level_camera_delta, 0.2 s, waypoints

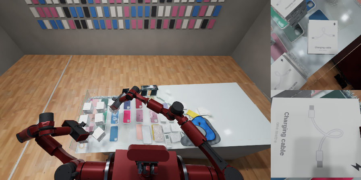R -212 897 601, -56 77 32, 50 0 87, 76. L -355 810 328, 30 86 41, 80 0 -60, 91. Camera 1017, -1 76 65, 100 2 0

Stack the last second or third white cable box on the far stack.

R500512500501500500485
